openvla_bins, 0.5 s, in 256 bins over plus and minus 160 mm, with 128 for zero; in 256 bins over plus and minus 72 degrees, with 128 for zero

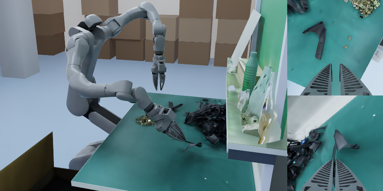R 194 217 1559, 68 66 33, -47 73 -49, 3. L 105 -50 2167, 1 94 34, -98 6 -16, 24. Camera 812, 0 -94 -34

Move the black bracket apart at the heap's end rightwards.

91 150 122 128 128 128 0 128 128 128 128 128 128 54
